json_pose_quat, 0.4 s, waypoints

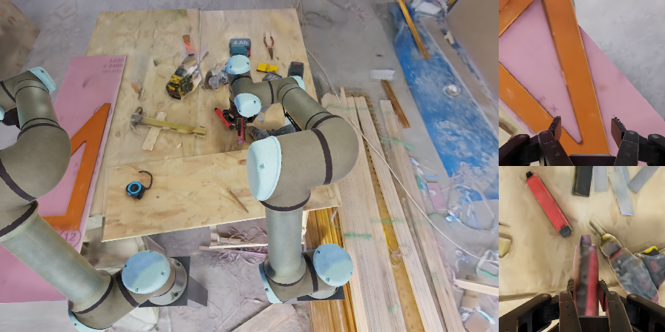R 573 -12 110, -1 0 -100, 1 -100 0, 33. L 504 756 169, 0 0 -100, 67 74 0, 67. Camera -139 -20 1036, 49 -2 -87, -4 -100 0
{"right": {"position": [0.573, -0.012, 0.110], "rotation": [0.001, 1.000, 0.004, -0.005], "gripper": 0.033}, "left": {"position": [0.504, 0.756, 0.169], "rotation": [0.000, 0.360, 0.933, -0.001], "gripper": 0.067}}

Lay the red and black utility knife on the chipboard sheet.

{"right": {"position": [0.529, -0.156, 0.108], "rotation": [0.001, 1.000, 0.019, -0.005], "gripper": 0.000}, "left": {"gripper": 0.066}}
